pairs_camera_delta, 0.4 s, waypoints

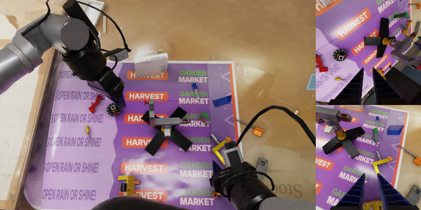R 184 166 769, -22 -33 92, 94 -31 11, 32. L -111 -4 778, 40 54 74, 74 28 -61, 23. Camera 862, 0 -34 -94

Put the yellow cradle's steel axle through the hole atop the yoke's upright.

R: position x=+25 y=+11 z=+19 rotation rx=-4.3 ry=+1.4 rz=-13.1 grip=+1 | L: position x=+0 y=+0 z=+0 rotation rx=+0.0 ry=+0.0 rz=+0.0 grip=+1
